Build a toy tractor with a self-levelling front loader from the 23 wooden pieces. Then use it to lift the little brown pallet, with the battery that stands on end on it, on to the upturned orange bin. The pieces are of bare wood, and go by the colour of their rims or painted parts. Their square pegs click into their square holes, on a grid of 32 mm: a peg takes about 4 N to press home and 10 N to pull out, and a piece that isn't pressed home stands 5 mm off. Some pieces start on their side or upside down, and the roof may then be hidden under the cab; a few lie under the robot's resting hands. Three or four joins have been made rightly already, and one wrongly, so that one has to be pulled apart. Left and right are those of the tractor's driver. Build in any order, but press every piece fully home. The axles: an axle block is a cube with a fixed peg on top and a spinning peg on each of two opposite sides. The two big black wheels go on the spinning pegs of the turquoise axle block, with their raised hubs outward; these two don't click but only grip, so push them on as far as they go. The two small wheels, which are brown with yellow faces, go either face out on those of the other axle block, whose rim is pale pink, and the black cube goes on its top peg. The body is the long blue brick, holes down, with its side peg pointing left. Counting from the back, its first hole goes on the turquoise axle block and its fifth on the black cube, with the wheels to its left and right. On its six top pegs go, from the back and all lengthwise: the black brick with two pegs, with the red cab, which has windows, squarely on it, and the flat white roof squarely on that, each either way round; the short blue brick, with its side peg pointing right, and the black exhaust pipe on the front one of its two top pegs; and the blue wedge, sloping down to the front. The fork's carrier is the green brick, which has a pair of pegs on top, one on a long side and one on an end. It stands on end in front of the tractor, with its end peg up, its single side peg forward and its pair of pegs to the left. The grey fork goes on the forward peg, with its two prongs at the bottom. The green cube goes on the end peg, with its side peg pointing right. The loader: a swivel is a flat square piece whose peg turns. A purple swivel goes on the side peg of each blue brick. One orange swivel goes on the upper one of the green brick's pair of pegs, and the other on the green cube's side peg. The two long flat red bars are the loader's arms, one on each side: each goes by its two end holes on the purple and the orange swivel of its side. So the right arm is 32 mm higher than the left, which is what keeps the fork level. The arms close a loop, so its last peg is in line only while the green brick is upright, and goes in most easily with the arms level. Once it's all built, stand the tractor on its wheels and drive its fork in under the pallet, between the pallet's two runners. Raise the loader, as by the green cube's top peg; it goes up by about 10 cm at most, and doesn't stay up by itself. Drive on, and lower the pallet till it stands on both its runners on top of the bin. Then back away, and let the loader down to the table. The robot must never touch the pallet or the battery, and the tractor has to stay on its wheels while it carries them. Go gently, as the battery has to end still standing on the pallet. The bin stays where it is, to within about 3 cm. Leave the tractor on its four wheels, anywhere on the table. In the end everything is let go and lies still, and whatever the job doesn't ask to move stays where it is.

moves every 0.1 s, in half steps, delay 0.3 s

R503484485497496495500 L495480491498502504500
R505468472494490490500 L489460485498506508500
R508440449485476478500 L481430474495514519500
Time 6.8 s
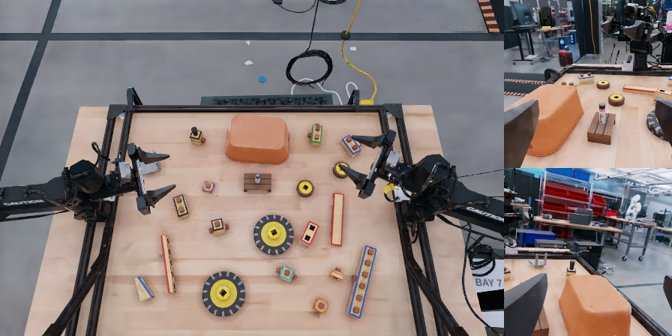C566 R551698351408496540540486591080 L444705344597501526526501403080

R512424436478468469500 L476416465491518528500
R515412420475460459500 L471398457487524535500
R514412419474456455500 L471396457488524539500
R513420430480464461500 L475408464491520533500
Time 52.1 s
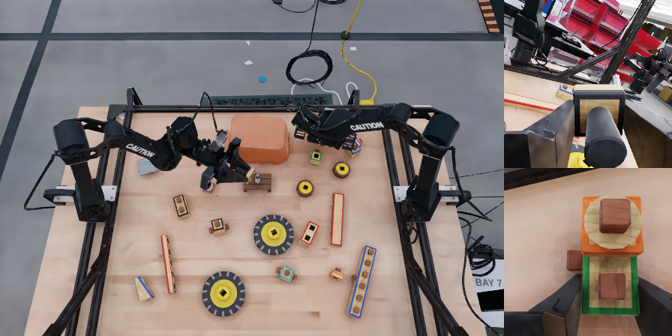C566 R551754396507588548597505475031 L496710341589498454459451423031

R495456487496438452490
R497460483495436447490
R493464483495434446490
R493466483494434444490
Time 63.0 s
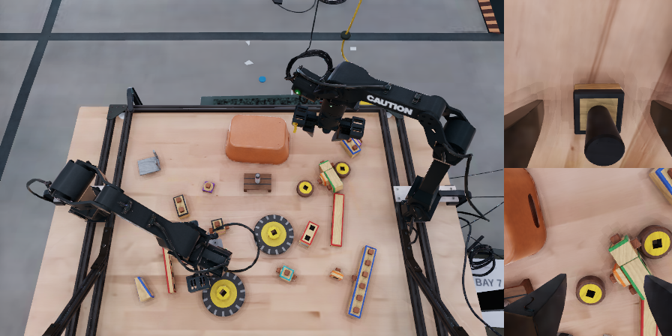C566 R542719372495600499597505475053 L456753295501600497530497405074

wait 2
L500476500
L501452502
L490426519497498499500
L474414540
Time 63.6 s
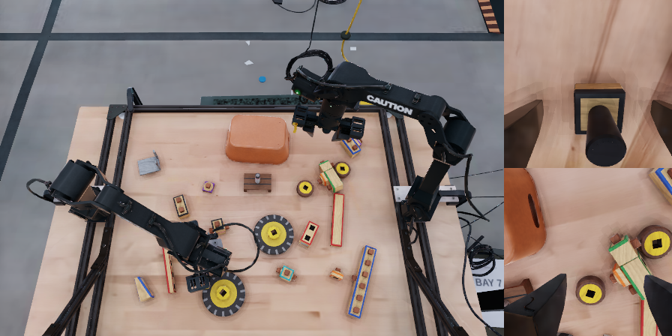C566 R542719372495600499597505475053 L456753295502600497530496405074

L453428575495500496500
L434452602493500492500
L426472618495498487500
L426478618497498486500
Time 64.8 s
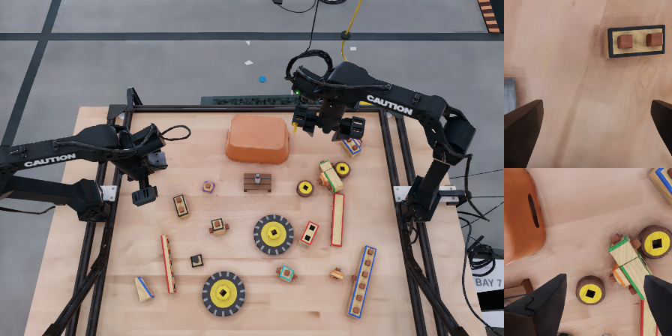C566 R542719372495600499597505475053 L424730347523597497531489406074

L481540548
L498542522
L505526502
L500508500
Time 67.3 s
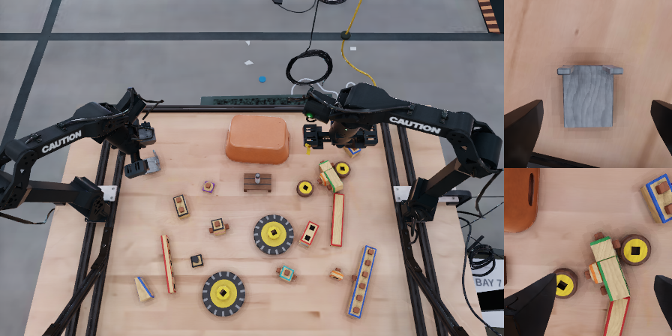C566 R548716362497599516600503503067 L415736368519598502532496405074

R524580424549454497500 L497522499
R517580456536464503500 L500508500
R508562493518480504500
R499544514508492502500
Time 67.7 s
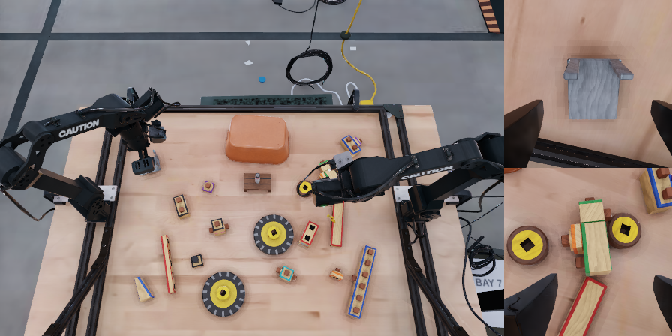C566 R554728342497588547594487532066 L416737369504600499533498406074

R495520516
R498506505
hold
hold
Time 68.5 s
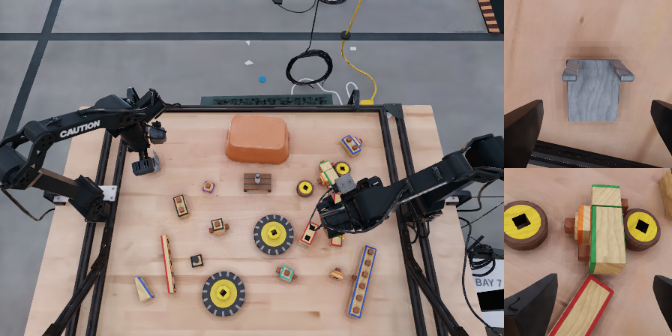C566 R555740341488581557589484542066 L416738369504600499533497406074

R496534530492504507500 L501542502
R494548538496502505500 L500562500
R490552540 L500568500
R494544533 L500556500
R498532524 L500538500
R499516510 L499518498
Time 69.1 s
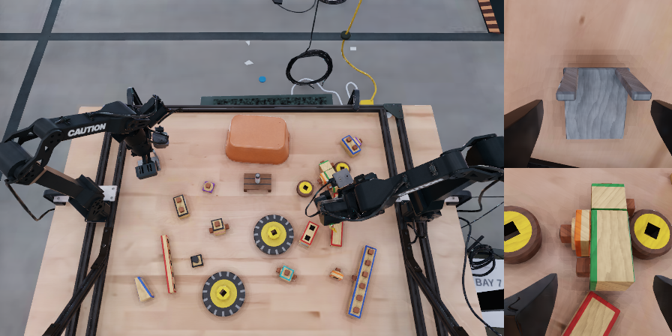C566 R554746346487583554591488541066 L416747369504600499533497406074

R505506504 L499508498
hold
hold
hold
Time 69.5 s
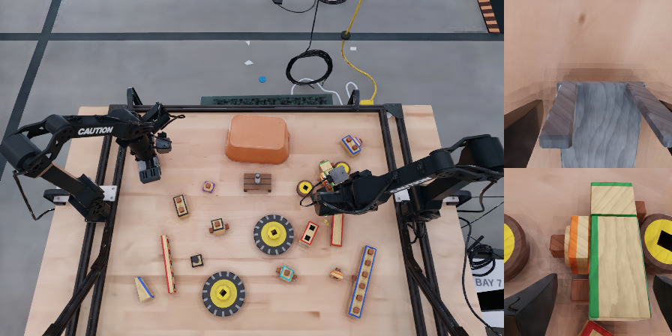C566 R553752350486583555591488541066 L416753369504600499533498406074

hold
R500500500500502500460 L500498500498498501460
R500500500498502501460 L499500498498498501460
R500500500498500501460 L500500500500500500460
R500502500500500500460 L499500498500500500460
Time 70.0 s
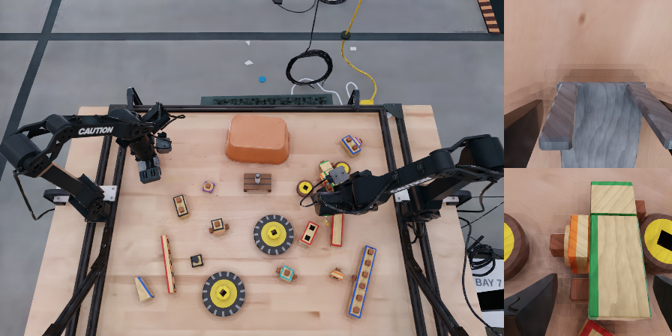C566 R553752350486583555591488541060 L416753369504600499533497406068

R500500500500500500460 L500500500500500500460
R500500500500500500460 L500500500500500500460
L500500500
hold
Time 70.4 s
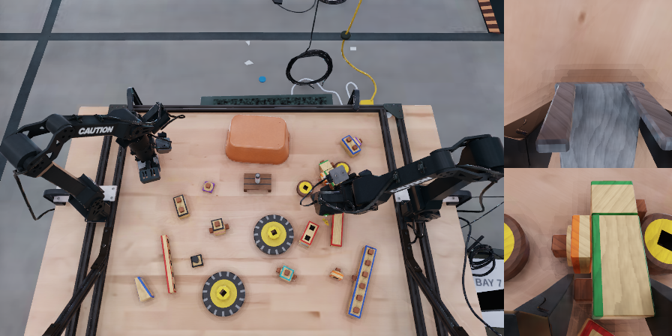C566 R553752350486583554591488541043 L416753369504600498533497406052

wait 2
R501478493 L500476500
R503456485 L502454499
R481426479491512521490 L531426485517512490490
R460408474484526541490 L558414465533526481490
R435410479475538558490 L584416450549538470490
R427424484470540565490 L595422441556542461490
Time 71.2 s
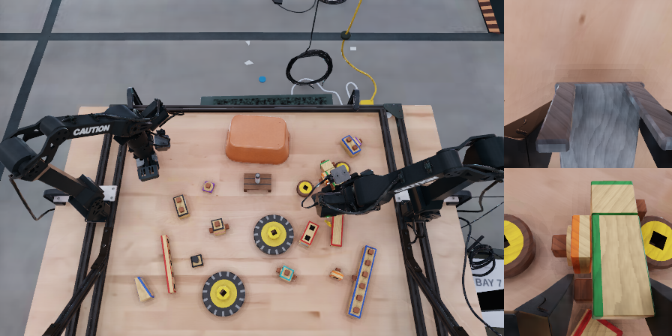C566 R553746348486583554591490540043 L417747369505600500532498405052

R424438488467542567490 L599432439556542452490
R424442488464540566490 L596436443553540447490
R425448490461538566490 L593442445550538442490
R425448490459538565490 L595442444545538438490
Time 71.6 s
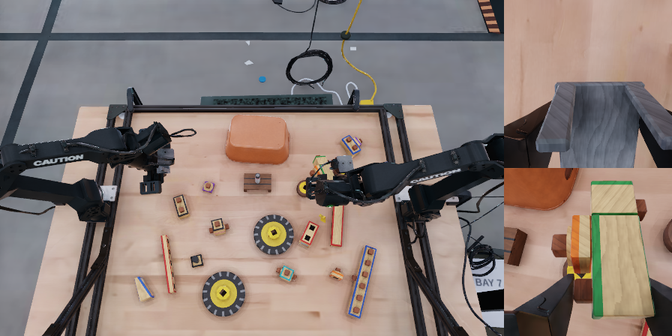C566 R541729345466582546594531514043 L434731359529591528509526404052

R423450491454536565490 L599440444538536433490
R422450491451534564490 L604440441533536428490
R413450489450530563490 L609440441524530429490
R410450487449526561490 L613444443515528434490
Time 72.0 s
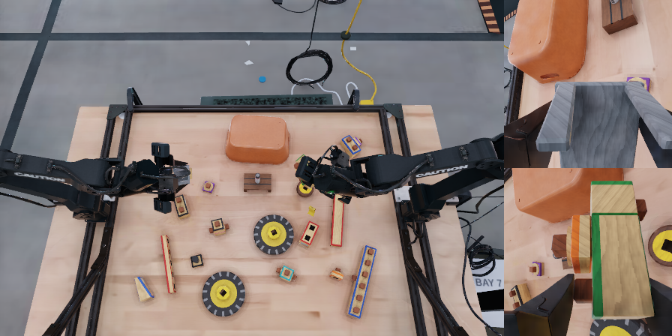C566 R526718344442573537570567477043 L453719347571558540502555416052

R410456487456520552490 L605456461508520449490
R413464485462516542490 L594468479504516463490
R433478487478508526490 L570484497501508481490
R452488488489504513490 L551498508
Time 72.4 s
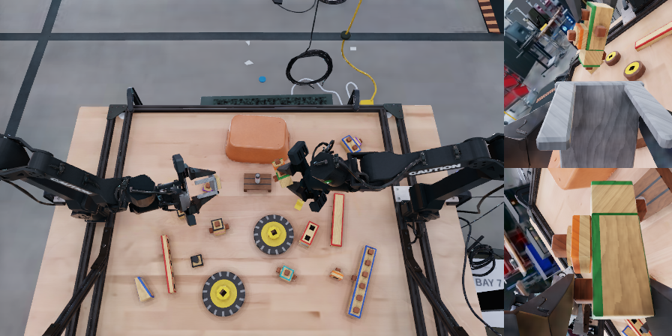C566 R510709342422555529530575441043 L475708336595513528514563424052

R475494493 L525496504
R492498498 L508498502
hold
hold
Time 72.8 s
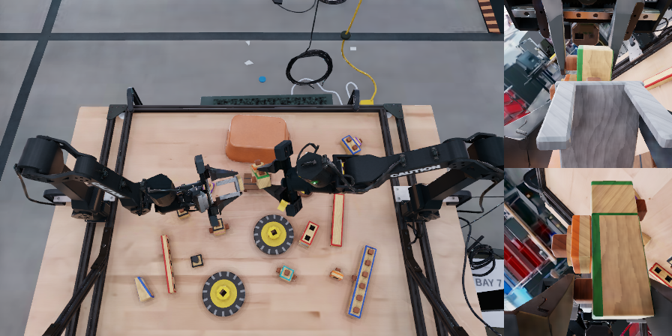C566 R498706340415546527515569429043 L488706336597502523517562424052

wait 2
L507496501502500503490
L513494499503500505490
L514494501
L514496501502500503490
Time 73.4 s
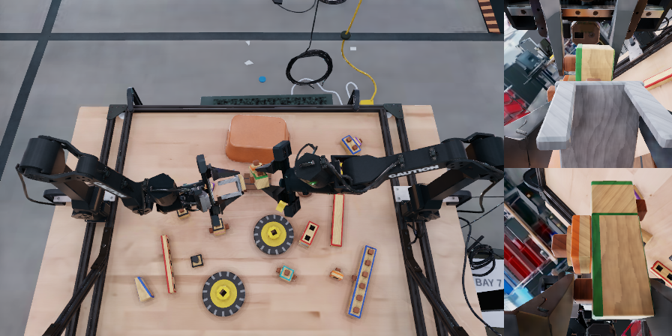C566 R497706340415546527514569429043 L488706336597502523517562424052

L513498502
L511500503
L508500502
L508500502
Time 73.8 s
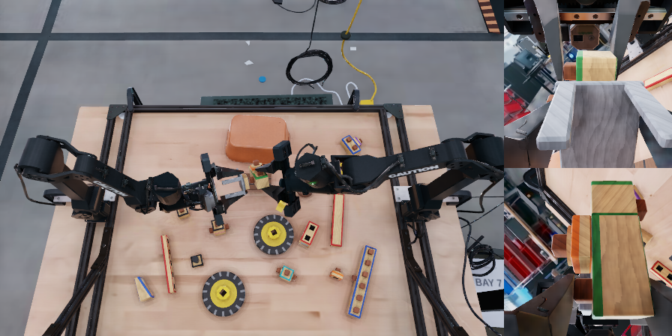C566 R497706340415546527514569429043 L491705336597505523515564425052

L508500502
R497498499 L510498501
R496496498 L510498501
R496494498 L509496500
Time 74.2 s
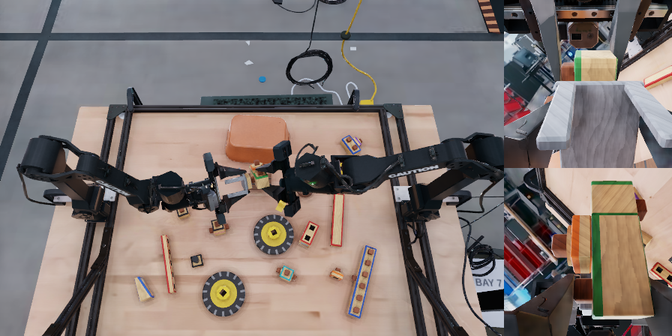C566 R497706340416546528514569429043 L492706337597506524515564425052

R497496499 L509494500
L507498501
R496494498499498503490 L508496502
R495494496 L507494501
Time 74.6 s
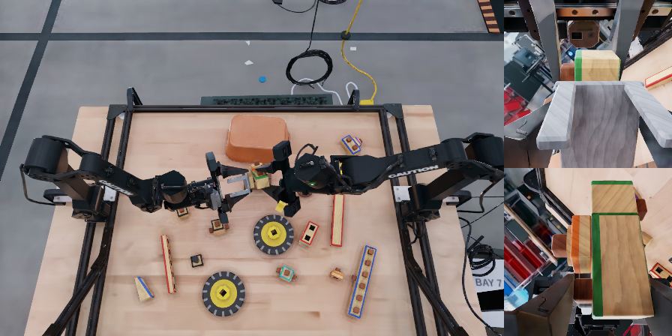C566 R497706340416546528515569429043 L494706337597506524515564425052

R495492496 L506494499
R500500500500500500490 L500500500500500500490
hold
hold
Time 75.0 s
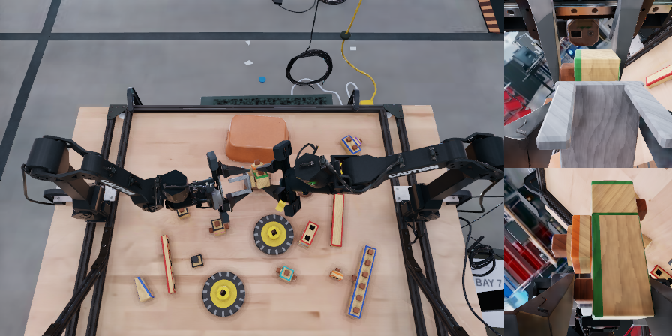C566 R498707340416547528515569429043 L494706337597506524514565425052

R496496498
R496496498
R495492498 L504494500
R494490497498498504490 L506492499500502496490
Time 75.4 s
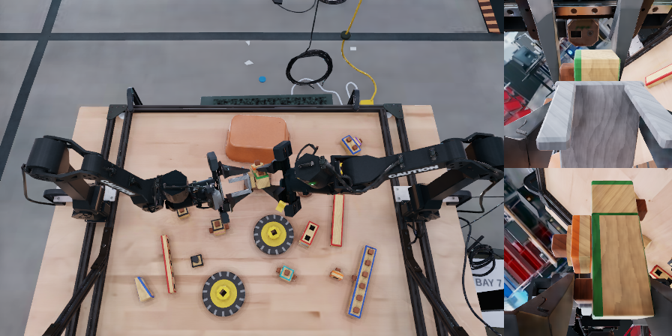C566 R498707340416547528515569429043 L494706337597506524514565425052

R492486498497498506490 L509488500
R492488498497498506490 L509490500
R493488495 L508488498
R500500500500500500490 L500500500500500500490
R500500500 L500500500
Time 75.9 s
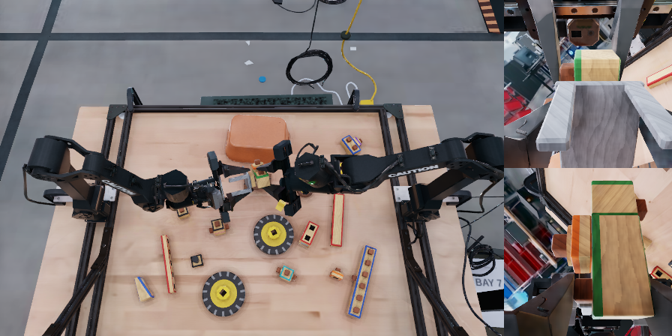C566 R498707341417547528515569429043 L495706338597506524515565425052

R498496497
R497496499
R497496499 L502496499
R498498501 L502494496501502497490
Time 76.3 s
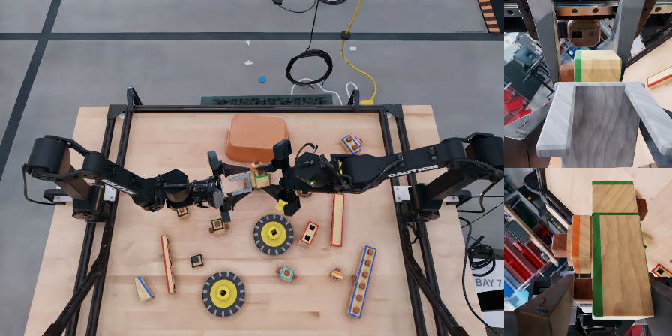C566 R497706340416546528514568428043 L495706338597506524515565425052

R497498502 L502492492500502496490
R498496504 L501496493
R499498503 L500496496
L501496497
L501498497
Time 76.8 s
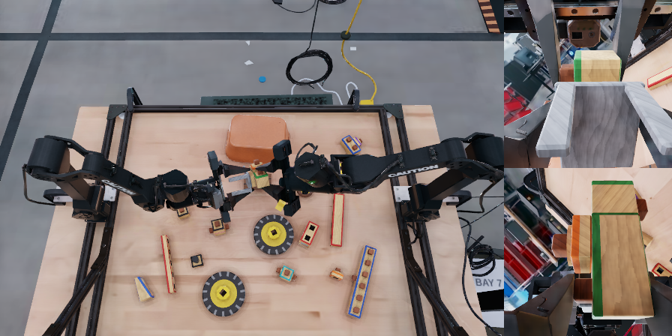C566 R497706340416546527514568428043 L495706338597505524515565425052

L500496496
L502496495
hold
hold
L502496499
hold
R501502502 L501498497
L499498498
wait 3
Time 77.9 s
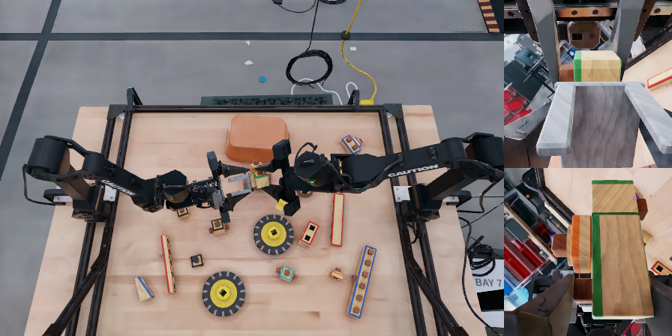C566 R497706340415546527514568428043 L495706338597505524516564425052

hold
R500498500 L492498498
R499498498 L484498495
L480500493
L479504496
R503504505 L485508497
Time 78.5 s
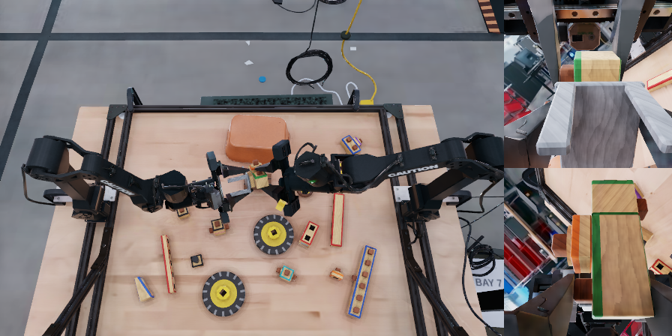C566 R496705339415545526514568428043 L494705337597504524515564425052

R506508506 L491508500
hold
R499498494 L498500504
R499496498 L498500505
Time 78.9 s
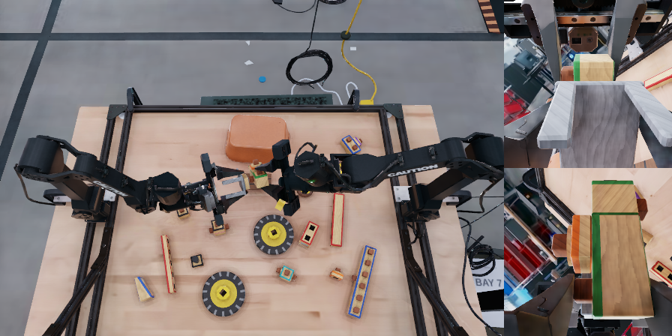C566 R497706341416546527514568428043 L491705335597504523515564425052

L498502505
hold
hold
hold
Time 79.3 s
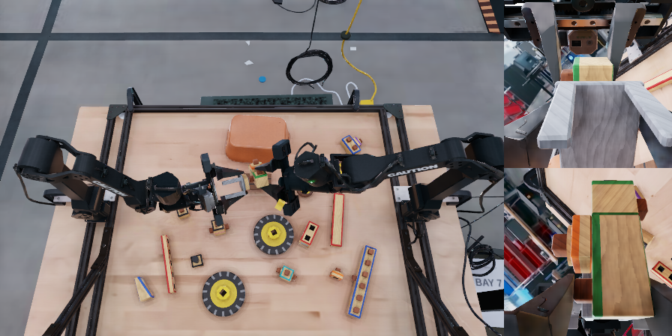C566 R497706340415546527514568428043 L491704335597504522515564425052

hold
L498502504501500497490
L493508508501502497490
L495504507
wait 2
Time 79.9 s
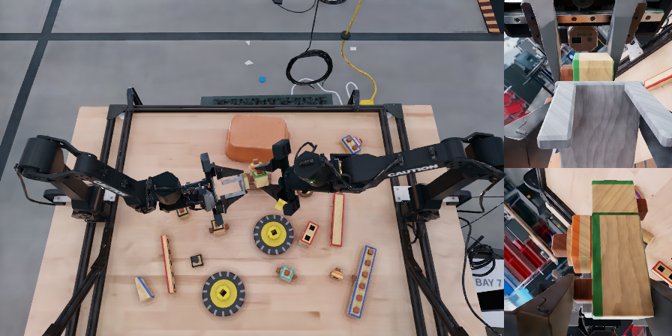C566 R497706340415546527514568428043 L490705336597503523516564425052

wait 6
L502500499
L503498498501500497490
hold
L503500501
L505502502
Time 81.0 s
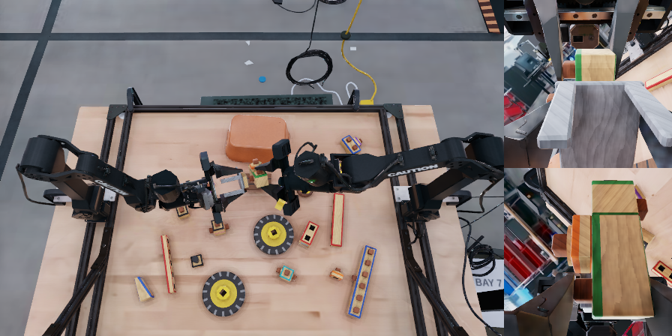C566 R497705340415546527514568428043 L490705337598502522515564425052

L508502502
L508500502
L508500502
R499502498501500502490 L510500501
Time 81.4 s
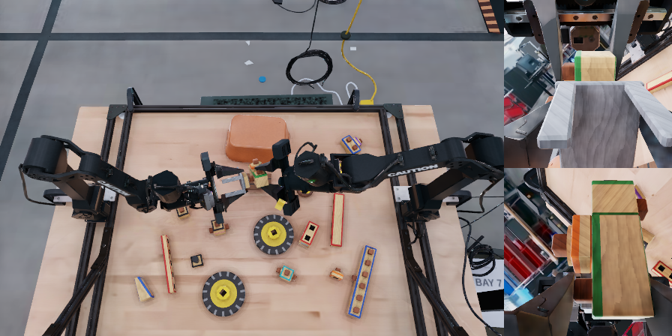C566 R497705340415546527514568428043 L491705337598501522516564425052

L510502501
R499498498 L507500501
L505500502
L505500502
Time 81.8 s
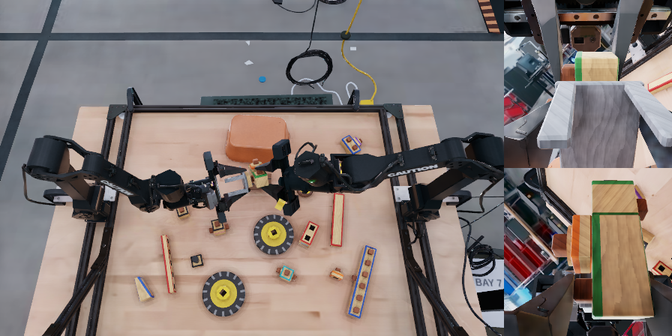C566 R497706340415545527514568428043 L493705337597501522516564425052

L507498501
R499496498498498501490 L505500502
R498494497 L504500500
R498496497 L503500501
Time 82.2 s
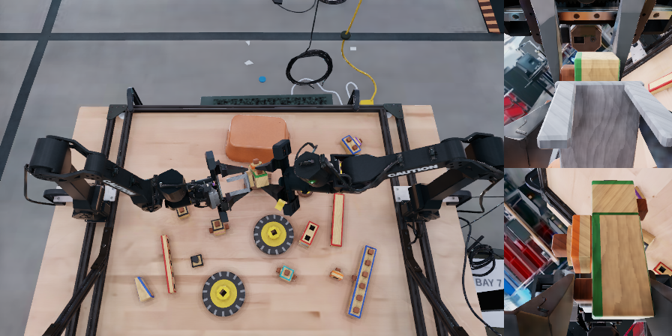C566 R497706341415546528513569428043 L494705338597502522516564425052

R497496495499498503490 L504500502
R496496498 L503498501
hold
R498496497
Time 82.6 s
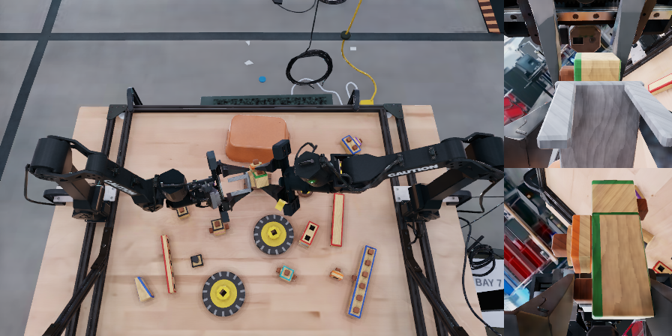C566 R497706340415546527514568428043 L494705338598502522516564425052

R499494498 L503496501
R497496499 L503496501
R497496499
R498496497
R496494498
R498498497 L502496499
R496496498 L502496499
R498496497
R500498500 L500500500
R502502503502502499490 L499500498
R502504503 L498500497
R501502502 L496502498
R502502503
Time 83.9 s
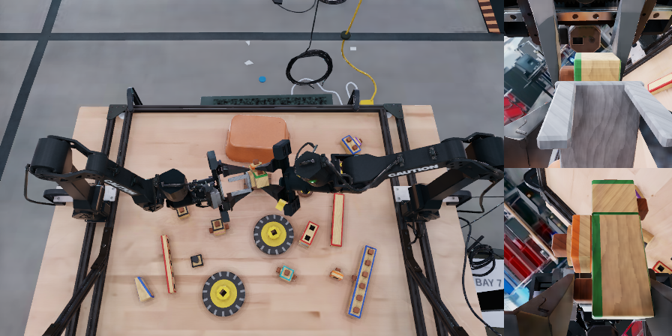C566 R497706340415545527514568428043 L495705338598502522516564425052

R501504502
R501502502
hold
hold
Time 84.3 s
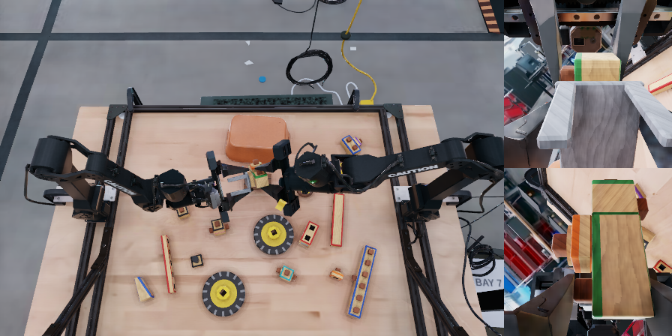C566 R497706340415545527513568428043 L494705338598501522516564425052

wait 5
R500498500500500500524
R498500497499498503524 L500500500
R498498497499498503521
hold
R520488491 L501496502
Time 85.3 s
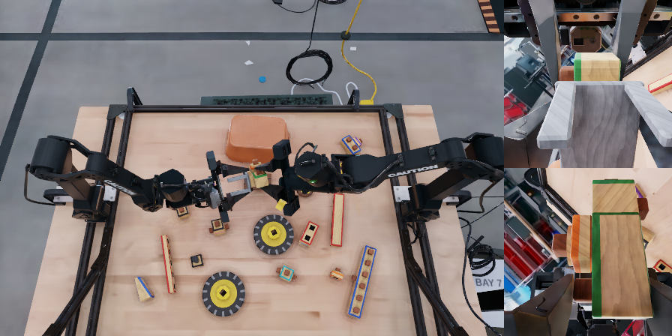C566 R497706340415545527513568428052 L494706338598502522516564425052

R541476488
R574478468499494494500
R597484452497488486500
R606512428492474470500 L500502479507502508490
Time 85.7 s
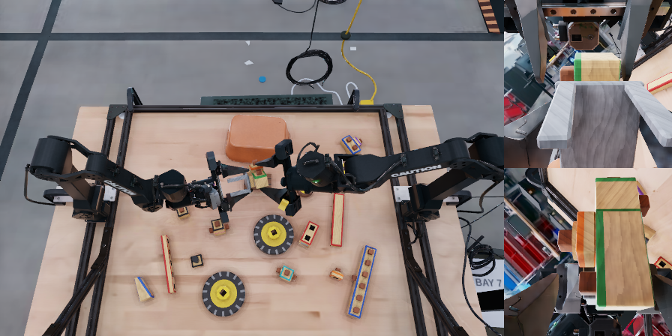C566 R499704339414544526513569428065 L494706337598502522516564425052

R605536413489462460500 L500504456512506516490
R600558404488454450500 L501504428526512534490
R597562404487454445500 L500506415537518546490
R593568404490456441500 L497504417547522551490
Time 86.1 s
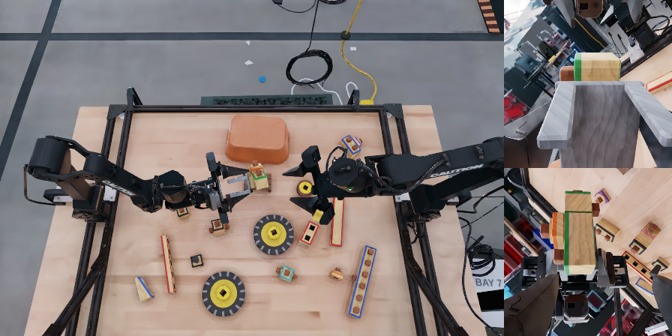C566 R517703329418555515530563429065 L494705335598504521513566426052

R592570402490456441500 L493500423551526554490
R586576405492462445500 L494502428553530553490
R581580408495466447500 L494502428555534552490
R562580423498476460500 L495504430554536547490
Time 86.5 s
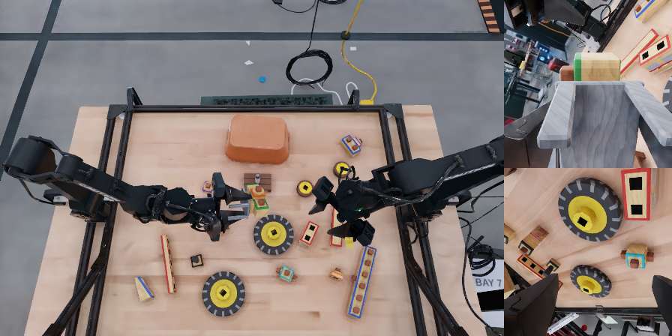C566 R536716308445582487570538440065 L495706318595530512481583447052

R546576439498484469500 L496504431556538546490
R520560463500492484500 L496506431555540545490
R506548478499496494500 L496504431555542545490
R498526492 L493506431553542541490
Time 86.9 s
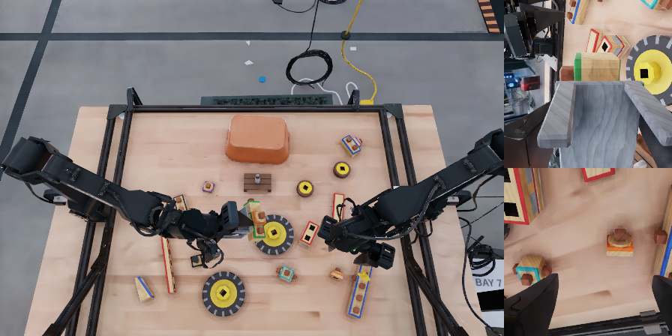C566 R551732291477594476589510456065 L494706303581558507443582489052

R501510497 L492504429552544539490
L494504432544538533490
L494502437536534528490
L496504449527524519490
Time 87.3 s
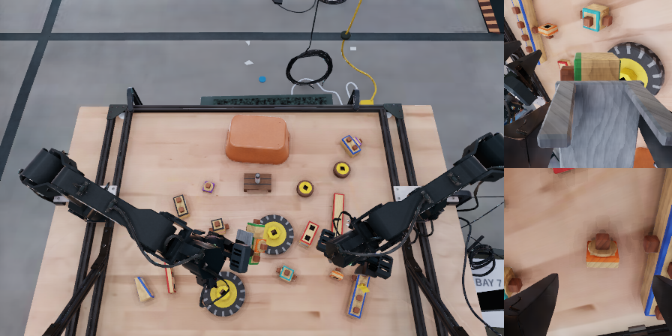C566 R553740287482595475591506458065 L494708288564576510426557535052

L497502458520518514490
L499500478510508506490
L501500493
hold
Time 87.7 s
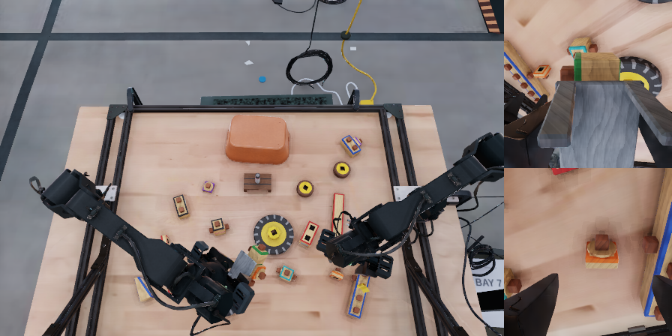C566 R553740287482595475591506458065 L492709275552584516429533562052

hold
hold
R497520495501500497489
R494542490502498496489
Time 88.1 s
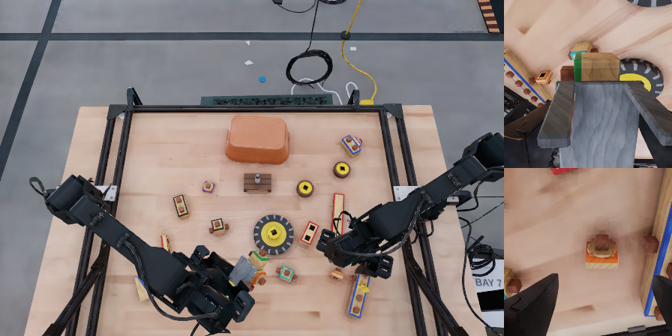C566 R553740287482595475591506458065 L492709273551584518429530564052

R491558484501498497493
R489564481
R492552486
R494538490
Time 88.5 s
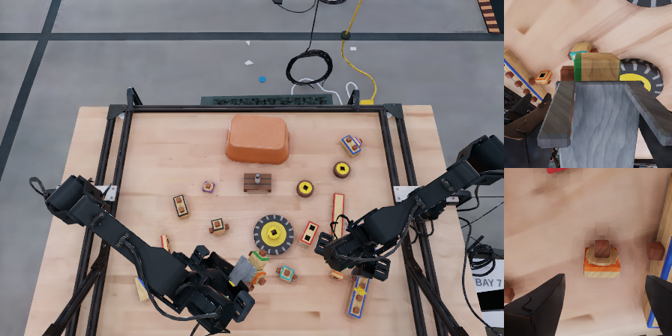C566 R552746286484596476591505459055 L492710273551584518429529564052

R497518495
R499504498
R499500498
hold
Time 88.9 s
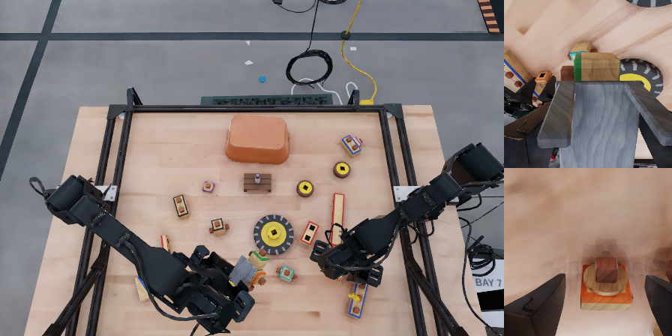C566 R551755284485596476591504459055 L492710273551584518429529564052

hold
hold
R497498499500500500460
R498498501500500500460
R500498500500500500460
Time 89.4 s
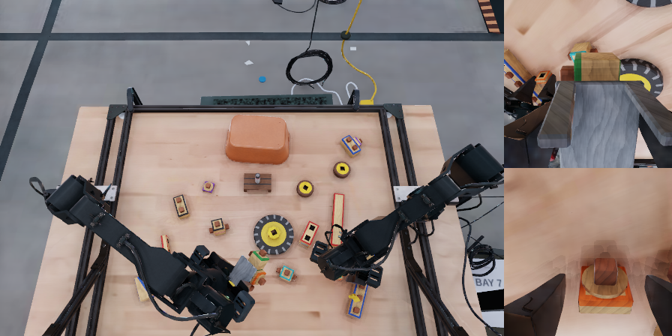C566 R551756283485596476591504459055 L492710273551584518429529564052

R500500500500500500470
R500500500500500500470
R500500500500500500470
hold
